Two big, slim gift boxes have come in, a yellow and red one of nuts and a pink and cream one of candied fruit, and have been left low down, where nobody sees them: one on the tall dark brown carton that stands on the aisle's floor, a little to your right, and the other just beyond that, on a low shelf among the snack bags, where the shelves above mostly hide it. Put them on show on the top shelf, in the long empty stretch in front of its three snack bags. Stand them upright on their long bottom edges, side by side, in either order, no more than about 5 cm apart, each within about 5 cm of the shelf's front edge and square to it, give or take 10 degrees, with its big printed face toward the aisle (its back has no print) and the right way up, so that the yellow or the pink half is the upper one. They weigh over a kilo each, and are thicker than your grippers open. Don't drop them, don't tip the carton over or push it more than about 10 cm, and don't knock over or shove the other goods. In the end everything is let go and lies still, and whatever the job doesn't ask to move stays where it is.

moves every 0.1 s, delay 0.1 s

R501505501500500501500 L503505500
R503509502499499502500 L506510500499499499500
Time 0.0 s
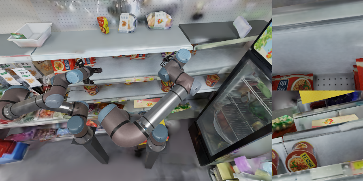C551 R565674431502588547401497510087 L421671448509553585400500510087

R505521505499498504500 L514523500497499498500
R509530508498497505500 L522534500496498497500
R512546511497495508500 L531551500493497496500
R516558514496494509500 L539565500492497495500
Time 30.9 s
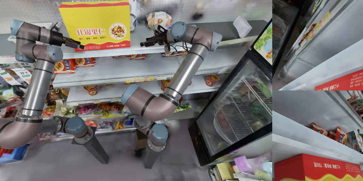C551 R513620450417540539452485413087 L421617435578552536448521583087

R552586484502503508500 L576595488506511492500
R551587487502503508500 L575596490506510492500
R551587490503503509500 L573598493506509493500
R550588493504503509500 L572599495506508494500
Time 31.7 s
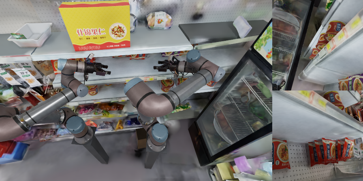C551 R538662444414526544451482415087 L457664432588539528463518591087

R549590507507502512500 L562603504504502497500
R548590509507502513500 L560603505504501498500
R547589511508502513500 L557602506504500498500
R545588512508503513500 L554602507504499499500
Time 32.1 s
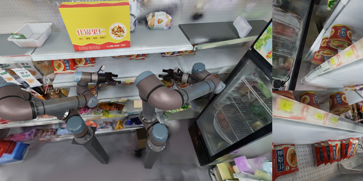C551 R550683446413514547451482415087 L472689433589535528465515592087

R543586511508503513500 L550600507505498499500
R541586511508503512500 L546599507505498499500
R539586509507504512500 L542599507505497498500
R538588508507504512500 L538600507505497497500
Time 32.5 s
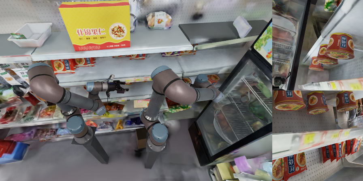C551 R561704448413502549451483414087 L485713434589533531464512592087

R537591507507505512500 L535604507506496496500
R536593506507505512500 L532607507507495495500
R535597504508506512500 L528611507508495494500
R534600503508507512500 L524615506508494494500
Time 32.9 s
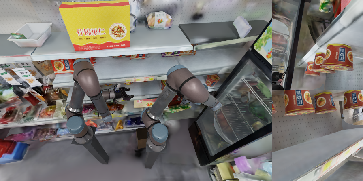C551 R570726450415490552450483415087 L495737436589529535461509592087

R532604501508508512500 L519618506509493493500
R530606499507508512500 L515620505510492492500
R527607497507509511500 L509621504511492491500
R525608495507509511500 L504621504512491490500
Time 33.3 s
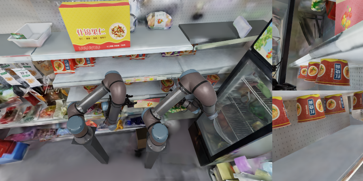C551 R578750450420478556446484417087 L501765438588521542456505590087

R521608497506509510500 L499618507512490490500
R518607500506509509500 L495614511513489490500
R511603513505508507500 L491603525514486489500
R505600525504507505500 L489592537514484489500
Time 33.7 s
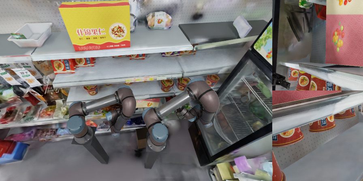C551 R584776449426468560442484420087 L502793441586508551449500586087

R498592541502505502500 L487576552514482489500
R491585553501503500500 L486562562514481489500
R487575562500501498500 L485547571514481490500
R483567568499500497500 L485536576513481491500
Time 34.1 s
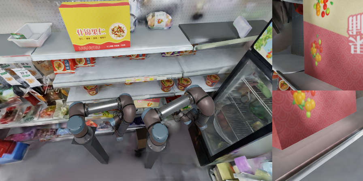C551 R585798458430465562439484423087 L500813452578494562437497578087

R482555567499499496500 L486525573512482493500
R482546563498499496500 L487517569510484494500
R485535551498499497500 L490511556508487496500
R488526540499499497500 L492507544506490497500
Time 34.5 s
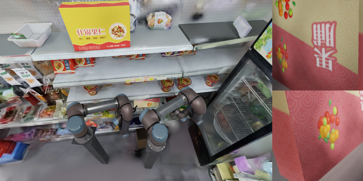C551 R581812474429467562439485422087 L498820469567482572426494567087

R492517527 L495504529504493498500
R495510516 L497502517502496499500
R497505509 L498501509
R499502504 L499501504
